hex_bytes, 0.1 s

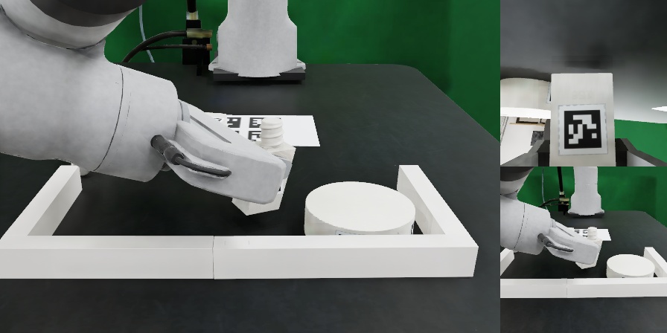R 14 197 481, 84 38 38, -43 5 90, 34. Camera 261, 0 39 92, 100 0 0

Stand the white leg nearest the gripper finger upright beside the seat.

81F7ED7EF8277D4842B16
